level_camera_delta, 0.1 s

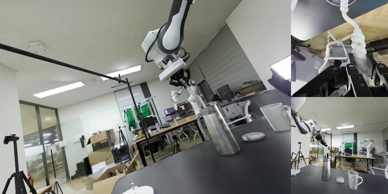R 298 -121 636, 48 74 48, -79 12 61, 23. Camera 263, 8 -21 97, 94 34 0

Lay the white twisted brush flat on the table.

R499420494497502500477
